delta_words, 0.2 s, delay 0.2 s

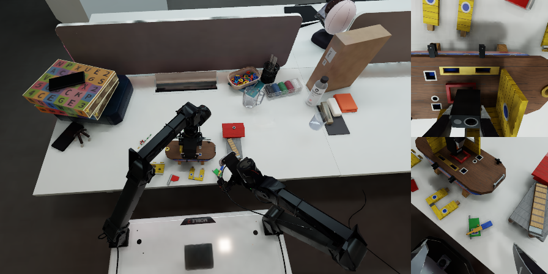R 81 859 339, -48 69 55, 76 1 65, 88. L -75 876 465, -8 100 1, -100 -8 1, 26. Camera 981, -1 87 50, 100 1 0

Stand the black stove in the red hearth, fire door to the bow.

R right 0 tipaway 0 L right 9 down 5 away 1 tipaway 0 close 12
